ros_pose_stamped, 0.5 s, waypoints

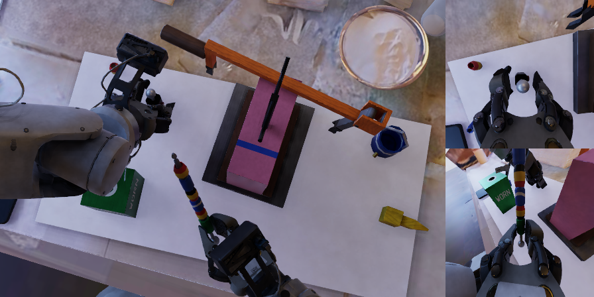R 249 60 71, 38 87 -31, 87 -45 -19, 17. L 410 217 30, 57 -5 -82, -6 -100 2, 42. Camera 222 25 864, 18 7 -98, 36 -93 0
right_pose: {position: {x: 0.2494, y: 0.0601, z: 0.0707}, orientation: {x: -0.718, y: -0.373, z: -0.458, w: 0.368}}
right_gripper: {position: 0.0168}
left_pose: {position: {x: 0.4105, y: 0.2168, z: 0.0305}, orientation: {x: 0.954, y: -0.024, z: 0.299, w: 0.019}}
left_gripper: {position: 0.0416}

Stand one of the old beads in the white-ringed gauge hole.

right_pose: {position: {x: 0.2489, y: 0.0609, z: 0.0724}, orientation: {x: -0.717, y: -0.373, z: -0.459, w: 0.369}}
right_gripper: {position: 0.0000}
left_pose: {position: {x: 0.4131, y: 0.2187, z: 0.0337}, orientation: {x: 0.953, y: -0.023, z: 0.303, w: 0.017}}
left_gripper: {position: 0.0418}
